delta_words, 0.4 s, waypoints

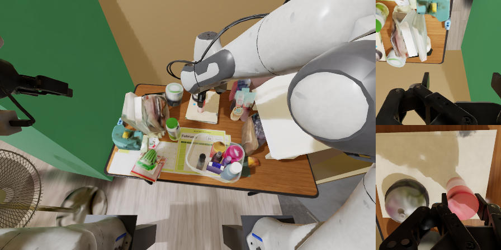R 64 620 503, 0 100 0, -21 0 -98, 42. L -351 299 276, 1 87 50, -100 -1 4, 87. Camera 708, -1 86 51, 100 1 0

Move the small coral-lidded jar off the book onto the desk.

R left 7 up 31 near 4 close 41
